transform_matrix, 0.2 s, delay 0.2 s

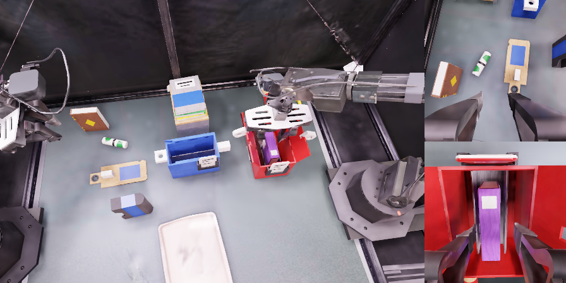R 169 -227 102, 0 2 -100, 1 100 2, 42. L 213 269 201, 7 -42 -91, -99 -17 0, 27. Camera -122 -38 732, 43 -6 -90, -14 -99 0
right matrix: -1.000 0.010 -0.003 0.169 0.010 1.000 0.019 -0.227 0.003 0.018 -1.000 0.102; gripper: 0.042
left matrix: 0.147 -0.986 0.074 0.213 -0.893 -0.165 -0.419 0.269 0.425 -0.005 -0.905 0.201; gripper: 0.027

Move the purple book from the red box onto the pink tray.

right matrix: -1.000 0.003 -0.010 0.168 0.003 1.000 0.002 -0.233 0.010 0.002 -1.000 0.081
left matrix: 0.148 -0.986 0.074 0.213 -0.893 -0.165 -0.419 0.269 0.425 -0.005 -0.905 0.200
